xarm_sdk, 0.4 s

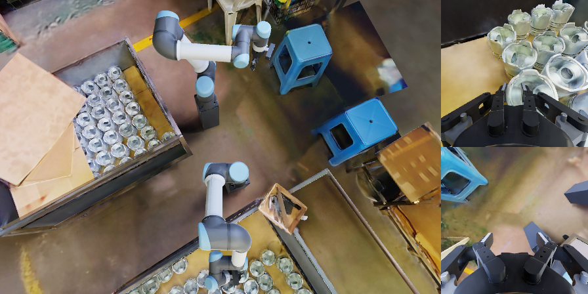R -329 -282 488, 2 1 -100, 68 73 2, 85. L 181 843 85, -65 15 -74, 23 97 -1, 27. Camera 173 447 1809, -9 -23 -97, -93 36 0
right.set_servo_cartesian([-328.5, -281.9, 488.3, 178.6, 0.4, 137.3])
right.set_gripper_position(849)
left.set_servo_cartesian([180.7, 842.7, 85.0, -179.3, -42.0, 166.1])
left.set_gripper_position(265)

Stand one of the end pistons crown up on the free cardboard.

left.set_servo_cartesian([237.1, 771.2, 117.5, -162.8, -24.2, 137.9])
left.set_gripper_position(4)
